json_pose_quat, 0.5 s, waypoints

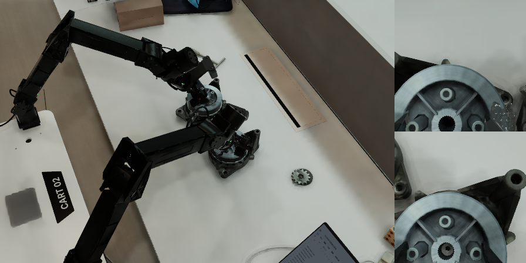R 525 -94 81, 48 39 -79, 62 -79 -1, 63. L 528 87 103, 63 -8 -77, -12 -99 0, 63. Camera 96 -806 1182, 26 56 -79, 91 -42 0
{"right": {"position": [0.525, -0.094, 0.081], "rotation": [0.111, -0.894, -0.308, -0.305], "gripper": 0.063}, "left": {"position": [0.528, 0.087, 0.103], "rotation": [0.020, 0.940, -0.055, 0.336], "gripper": 0.063}}

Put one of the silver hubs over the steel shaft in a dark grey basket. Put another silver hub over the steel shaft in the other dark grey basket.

{"right": {"position": [0.526, -0.093, 0.074], "rotation": [0.112, -0.894, -0.308, -0.305], "gripper": 0.022}, "left": {"position": [0.529, 0.087, 0.098], "rotation": [0.020, 0.940, -0.055, 0.335], "gripper": 0.021}}
